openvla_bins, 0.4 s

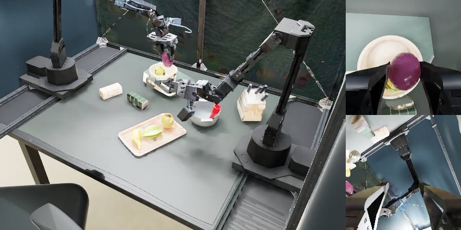R -41 -114 1139, -87 -22 45, -47 5 -88, 54. L -23 -241 1370, 27 76 59, 68 28 -68, 34. Camera 803, 0 -78 -62

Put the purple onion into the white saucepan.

128 128 128 128 128 128 255 128 144 141 128 128 127 0
